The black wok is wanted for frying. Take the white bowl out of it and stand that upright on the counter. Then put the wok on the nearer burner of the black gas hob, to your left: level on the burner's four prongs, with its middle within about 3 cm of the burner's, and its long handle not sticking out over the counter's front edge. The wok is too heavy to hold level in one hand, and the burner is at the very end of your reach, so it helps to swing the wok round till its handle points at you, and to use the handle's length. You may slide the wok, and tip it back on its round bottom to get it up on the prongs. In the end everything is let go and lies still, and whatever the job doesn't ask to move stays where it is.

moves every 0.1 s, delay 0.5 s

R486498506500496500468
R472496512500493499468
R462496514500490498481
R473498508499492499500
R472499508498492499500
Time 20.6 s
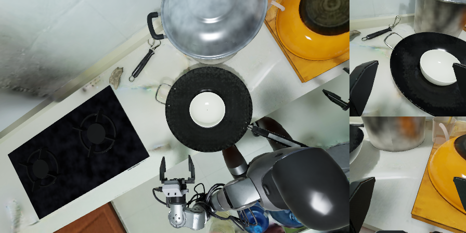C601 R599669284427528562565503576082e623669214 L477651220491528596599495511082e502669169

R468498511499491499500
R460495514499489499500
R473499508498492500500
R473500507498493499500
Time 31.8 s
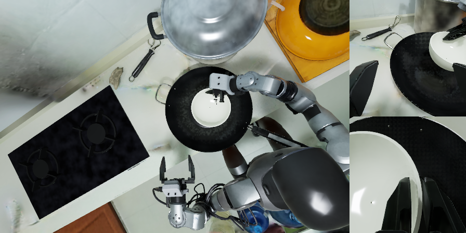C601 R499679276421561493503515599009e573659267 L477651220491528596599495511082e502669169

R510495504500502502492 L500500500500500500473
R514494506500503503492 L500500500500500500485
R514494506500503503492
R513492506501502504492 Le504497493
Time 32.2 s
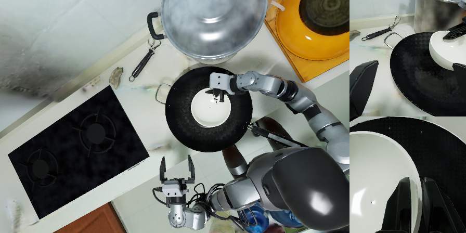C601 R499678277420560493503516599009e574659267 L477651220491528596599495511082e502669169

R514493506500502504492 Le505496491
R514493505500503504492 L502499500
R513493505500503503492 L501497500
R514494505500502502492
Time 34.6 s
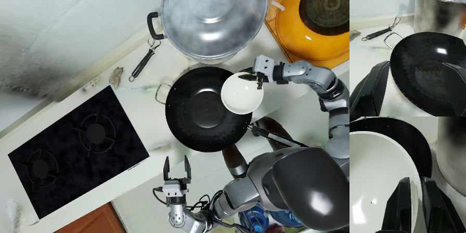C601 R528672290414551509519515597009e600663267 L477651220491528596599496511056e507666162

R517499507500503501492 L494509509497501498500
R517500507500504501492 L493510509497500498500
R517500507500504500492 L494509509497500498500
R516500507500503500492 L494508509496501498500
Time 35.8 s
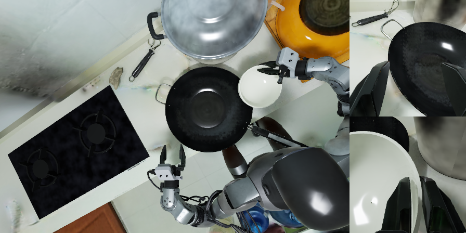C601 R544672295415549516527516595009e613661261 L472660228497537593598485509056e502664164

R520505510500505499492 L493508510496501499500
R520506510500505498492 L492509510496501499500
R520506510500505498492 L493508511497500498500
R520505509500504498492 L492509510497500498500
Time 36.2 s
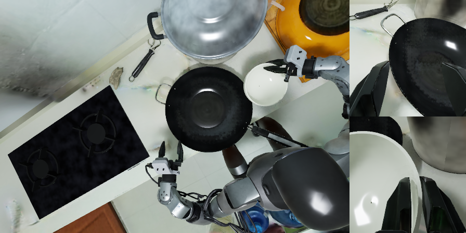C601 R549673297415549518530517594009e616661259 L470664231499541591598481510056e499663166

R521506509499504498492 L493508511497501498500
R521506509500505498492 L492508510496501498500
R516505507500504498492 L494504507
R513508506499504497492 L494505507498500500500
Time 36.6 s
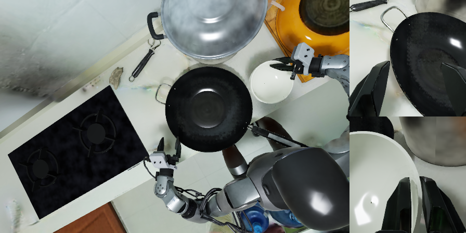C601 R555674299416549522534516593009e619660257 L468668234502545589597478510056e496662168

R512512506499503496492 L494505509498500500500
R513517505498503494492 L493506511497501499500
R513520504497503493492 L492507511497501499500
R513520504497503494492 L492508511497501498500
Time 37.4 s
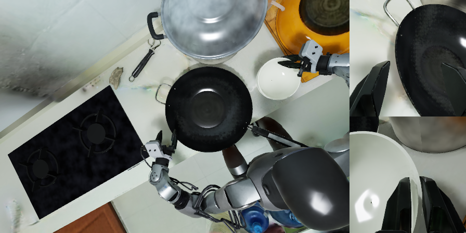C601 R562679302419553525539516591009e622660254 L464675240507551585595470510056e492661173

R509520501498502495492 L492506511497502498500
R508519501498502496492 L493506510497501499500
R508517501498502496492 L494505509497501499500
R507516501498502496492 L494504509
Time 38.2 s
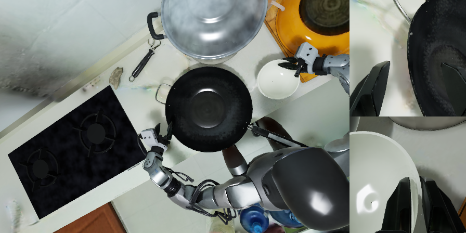C601 R566689303425561524542516589009e622661254 L460683246513558581592463512056e486658181

R506509501 L497495504
R505509501 L498493502
R505509501 L498491503502501503500
R506510501 L498491503502501502500
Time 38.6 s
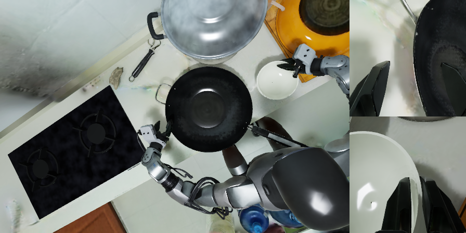C601 R566693303426563524543516589009e621661253 L459686248515560579591461512056e485658184

R506509501 L498491504502501503500
R506509500 L497491504502501503500
R506509500 L497491504502501503500
R505509500 L498491504502501502500
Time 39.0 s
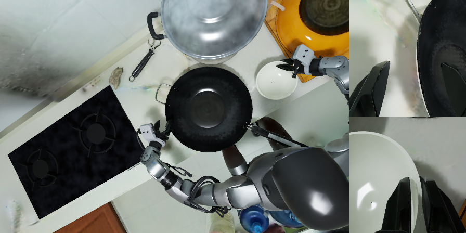C601 R566695303427564524543516589009e621662253 L458687249516561578591460513056e484657186

R505509500 L498490504502500502500
R505509500 L498490504502500503500
R505509500 L497490503502500503500
R506509500 L497490503502501503500
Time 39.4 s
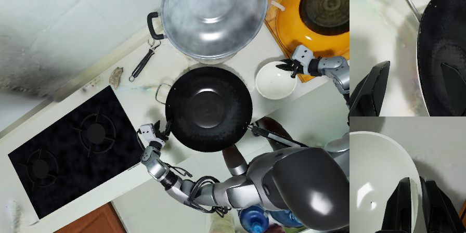C601 R566697304427564524543516589009e621663253 L458688249516561578591460513056e484657186

R506509500 L497491503502501502500
R506509499 L497491503502501502500
R505508499 L498490504502501502500
R506507499 L497490504502500503500
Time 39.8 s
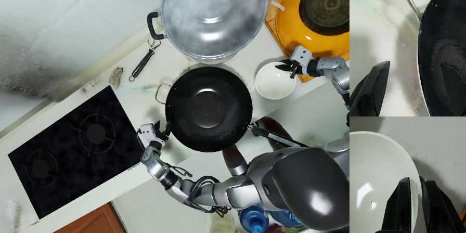C601 R566699304427564524543516589009e620663253 L458688249516561577591460513056e484657186

R507507499499502498492 L497490504502500503500
R507507499499502498492 L497490504502501503500
R507507499499502498492 L498490504502501502500
R507507499498502497492 L498490504502501502500
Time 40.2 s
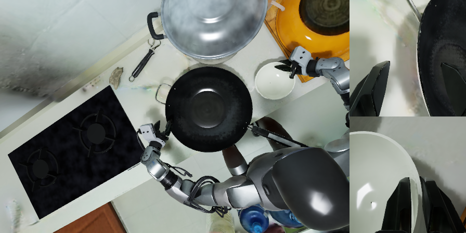C601 R566700304426563524543516589009e620664253 L458688248517561578590459513056e484657186

R507507499498502497492 L498491503502500503500
R507507499498502497492 L497491503502500503500
R507507499498502497492 L497490504503500503500
R507507499498502497492 L497490504503501502500
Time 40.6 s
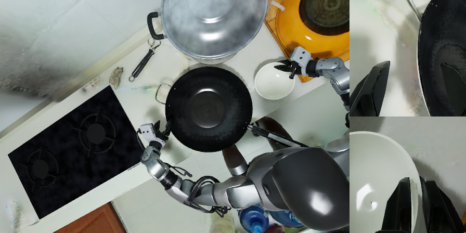C601 R566699304426562524542516589009e620664252 L458688249516561577591460513056e484657186

R507507499498502497492 L497490504503501502500
R507507500499502497492 L498490504502500502500
R507507500499502497492 L498491504502500503500
R507507499498501498492 L498491504502501503500
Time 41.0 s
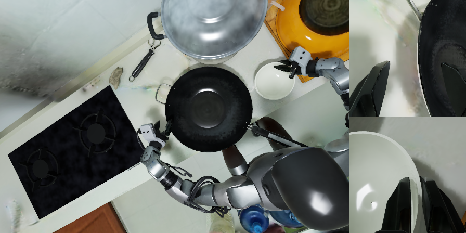C601 R566699304426562524542516589009e620664252 L458688248516561577591460513056e484657186

R506507499498501498492 L497490504503501502500
R507507500499502497492 L498491504502501502500
R506506500499502497492 L498491504502500502500
R506506499499501497492 L498491504502500503500
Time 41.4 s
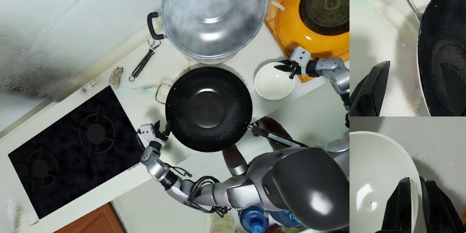C601 R566700304426562524542516589009e620664252 L458688248516561577591460513056e484657186

R506506498499501498492 L498491504502501503500
R506506499499501498492 L498491503502501502500
R506506499499502497492 L498491503502501502500
R506506499498502497492 L498491504502500502500
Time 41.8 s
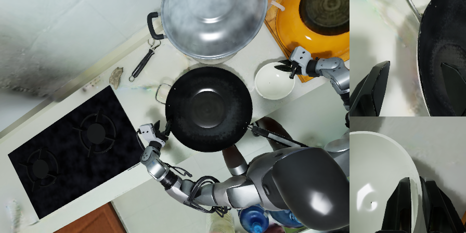C601 R566700304426562524542516589009e620664252 L458688249516561578591460513056e484657186

R506506499498501497492 L498490504502500503500
R506506499498501498492 L497491504502500503500
R506506499 L497490504503501502500
R506506500499502498492 L497491504503501502500
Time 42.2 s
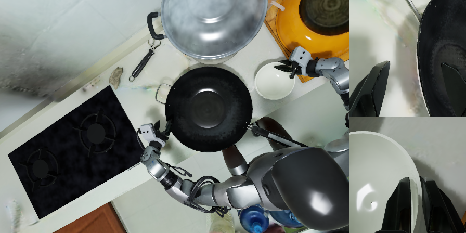C601 R566700304425562524542516589009e620664252 L458688249516561577591460513056e484657186

R506506500499502498492 L498491504503501502500
R506506499 L498491504502501502500
R506506499 L498491504502501502500
R506506499499501498540 L498491504502500502500
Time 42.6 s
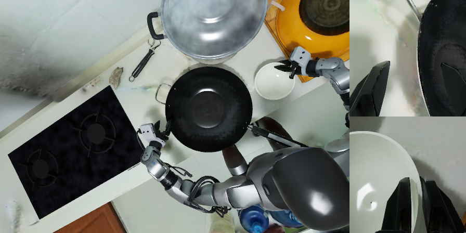C601 R566700304426563524542516589009e620664253 L458688249516561577591460513056e484657186

R506506499499501498540 L498491503502500503500
R506506499499501498540 L498490503502500503500
R506506499499502498532 L498490504502501502500
R506506499499502498519 L498491504502501502500
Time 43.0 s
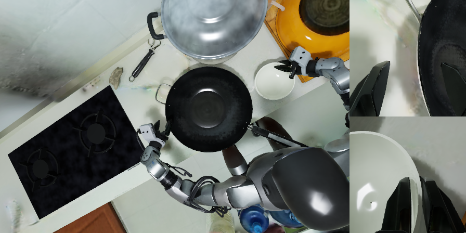C601 R566700304426563523542516589009e620664253 L458688249516561578591460512056e484657186

R505505499499501498507 L498492503
R504504499 L498491503502500502500
R504504499 L498491503502500502500
R504504500 L498491504502500503500
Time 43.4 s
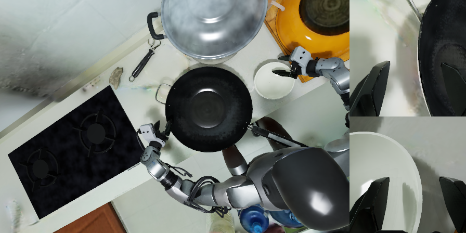C601 R566700304426563524542516589057e620664252 L458688248516561577591460513056e484657186

R505504500 L497491504502501503500
R505504500 L498491504503501502500
R507499499 L498491503503501502500
R510494497 L498491504502501502500
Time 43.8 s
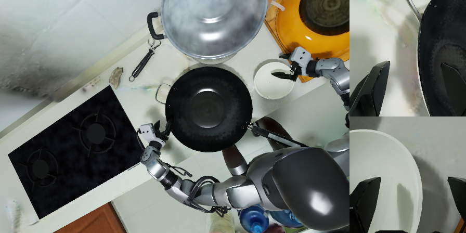C601 R566700304426563524543516589070e620664252 L458688249516561577591460513056e484657186

R512489496 L498491504502500502500
R510486496 L498491504502500502500
R510486496 L498491503502500502500
R511487496 L498491503502501502500
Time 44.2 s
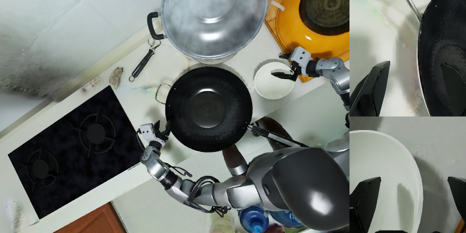C601 R566700304426563524542516589070e620664252 L458688249516561577591460513056e484657186

R511487496499500500500 L498491503502501502500
R509491497 L498491503502501502500
R508491496500499500500 L498491504502500503500
R508490494500498500500 L498491504502500503500
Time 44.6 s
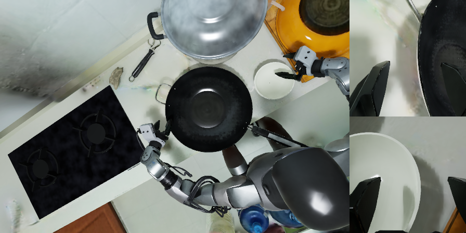C601 R569696303427564524542515589070e622662252 L458688249516561577591460513056e484657186

R509488492501497501500 L497491504502500503500
R508487492501496502500 L497491503503500502500
R508485493502496502500 L497491503503501502500
R506490496501497501500 L498491503503501502500
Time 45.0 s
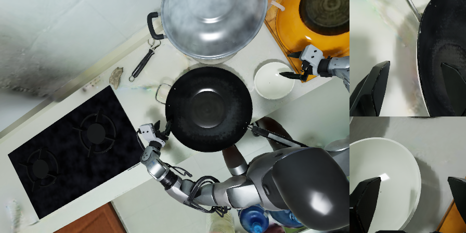C601 R571691302426563523541515590070e625659251 L458688249517561577591459513056e484657186

R505491494502496502500 L498491504502501502500
R505491491502494502500 L498491504
R506489489503493503500 L498491504
R505488489503492503500 L498491503
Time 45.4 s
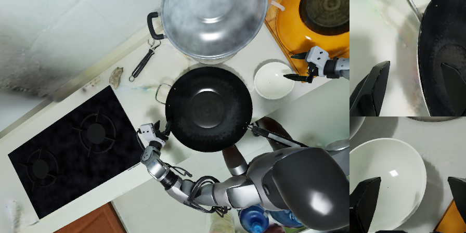C601 R573687299423561520536515592070e627657249 L458688249516561577591460513056e484657186

R505491493503495502500 L498491503
R505491493503495502500 L499494507502500503500
R505491490502494503500 L500498510503500503500
R506490488503492503500 L502501513503501503500
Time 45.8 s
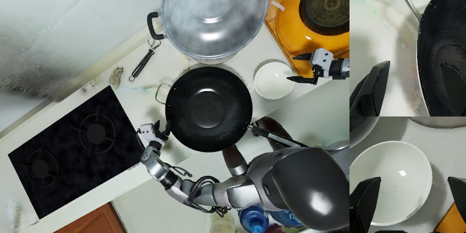C601 R573683296420558516529514595070e629656247 L458687249516561578591460512056e484657186

R505489489503492503500 L502501514503501503500
R505492492502495502500 L500498512503501503500
R505493493502495502500 L500498510502501503500
R505493492501495502500 L500499510502500503500
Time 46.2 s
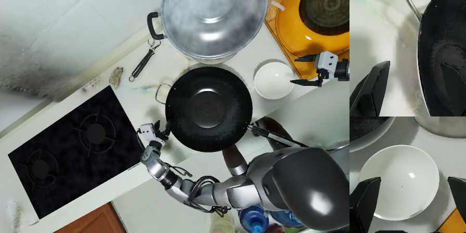C601 R574679293417554511520511597070e630655245 L458688249516561578591460513056e484658186

R505493492501495502500 L501499511502500503500
R505494493501496502500 L501498511503501503500
R505494493501496502500 L500496511503501503500
R505495494501497502500 L500497511503501503500
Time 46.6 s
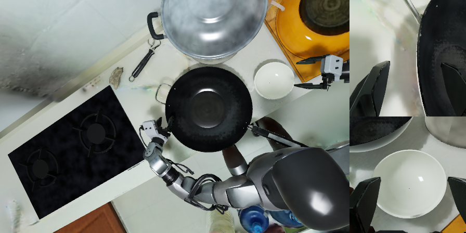C601 R575676289414550505510508599070e631655244 L460691252516560578591460512056e485660188

R505496495500498502500e505491496 L499496509502501503500
R504497496500498502500e505489497 L499494507502501503500
R504497496499498502500 L498493505502500502500
R503498497499498502500 L498492505503500502500
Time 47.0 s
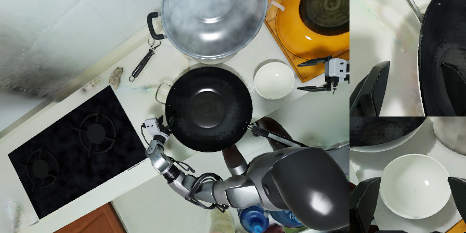C601 R575673286412547499502505600070e631654243 L461693254515560578591461512056e485662189

R504498497 L498491505503501502500
R504499497499499500500 L498491505503501502500
R504498497500499500500 L498491505502501502500
R504498497e504489498 L498491505502501502500
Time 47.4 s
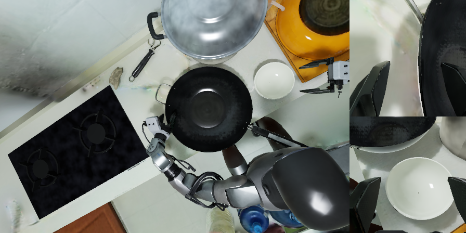C601 R576671284411545495496503600070e633652242 L461695256515560578592462512056e486662190

R504498497500499501500e504488498 L498491504502501502500
R503497498 L498491504502500502500
R503498499499499502500 L498490504502500502500
R504499498 L498490504502500502500
